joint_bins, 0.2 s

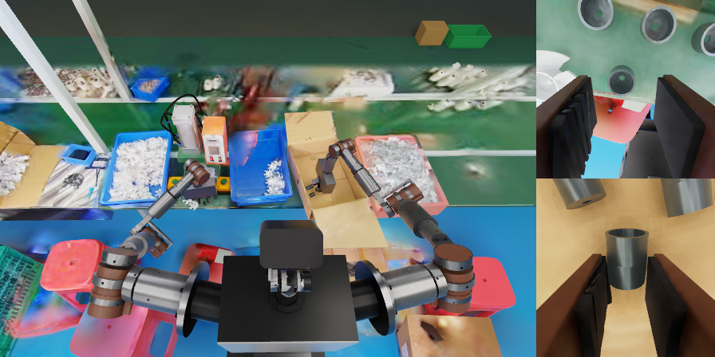R joints -40 77 62 -53 33 95 -73, 569 -226 34, -1 4 -100, 99 15 0, 19. L joints -116 -75 123 -94 -28 106 -57, 501 338 44, 1 0 -100, 18 -98 0, 31. Camera -189 49 1273, 55 -1 -84, -1 -100 1

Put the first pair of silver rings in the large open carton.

128 128 128 128 128 128 128 115 129 129 128 128 129 128 129 85
